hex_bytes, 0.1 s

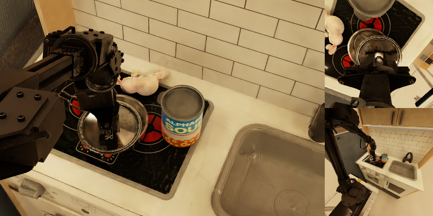R -78 564 363, 0 100 1, 10 1 -99, 17. Camera 629, 0 82 57, 100 0 0

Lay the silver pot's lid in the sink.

7FA8037FD800800800FB5
